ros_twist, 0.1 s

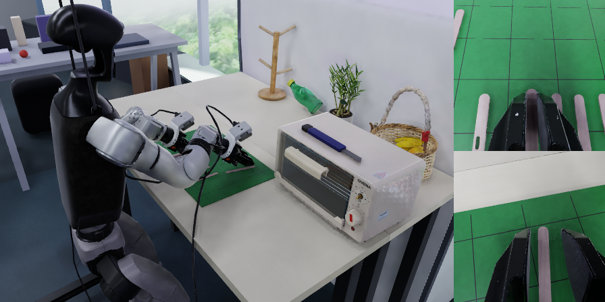R 406 -31 29, 77 -17 -61, -20 -98 2, 23. L 294 108 35, 75 -1 -66, -1 -100 1, 8. Camera -168 -792 634, 47 72 -52, 84 -54 0

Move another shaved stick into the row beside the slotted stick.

right_twist: {linear: {x: 0.009, y: -0.008, z: 0.000}, angular: {x: -0.01, y: -0.04, z: 0.00}}
right_gripper: {position: 0.024}
left_twist: {linear: {x: 0.000, y: 0.000, z: 0.000}, angular: {x: 0.00, y: 0.00, z: 0.00}}
left_gripper: {position: 0.000}
